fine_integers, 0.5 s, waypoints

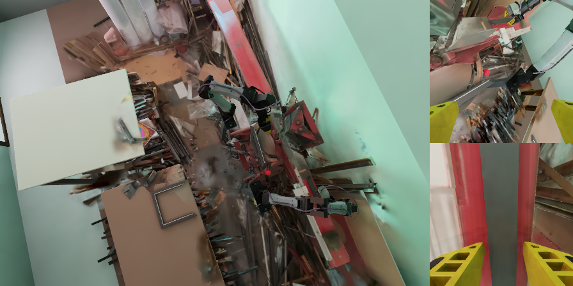R 354 -461 24, 0 17 -99, 100 1 0, 39. L 154 73 267, 19 -83 -53, -42 -56 72, 94. Camera -248 -97 1397, 7 17 -98, 93 -36 0
35406,-46136,2379,-21226,-21386,-1816,3911,15360,7279,26719,21327,-3620,4670,9400

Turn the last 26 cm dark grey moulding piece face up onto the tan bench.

35286,-45915,2071,-21093,-21227,-1820,0,15368,6882,26669,21265,-3818,4605,9398
